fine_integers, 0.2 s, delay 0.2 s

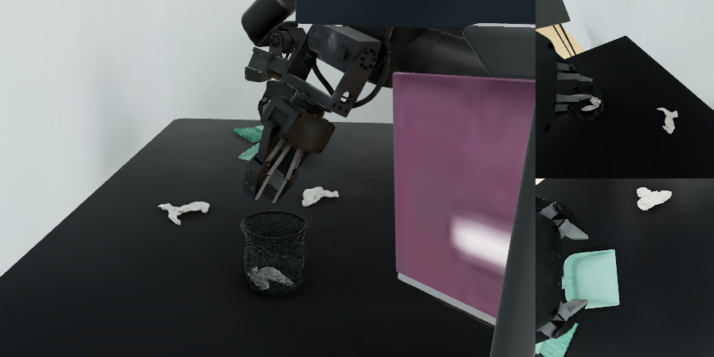R 237 -207 74, 3 3 -100, 83 -56 1, 105. L 230 350 144, 45 12 -88, -61 -68 -41, 28. Camera 162 1009 401, 9 -94 -34, -100 -10 0
23735,-20728,7396,-27580,-14706,-638,10458,23013,34968,14378,-25818,10664,-5532,2803

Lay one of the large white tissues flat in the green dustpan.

22237,-15727,6487,-27085,-15583,-432,10414,23503,34798,17173,-24999,10347,-6533,2897
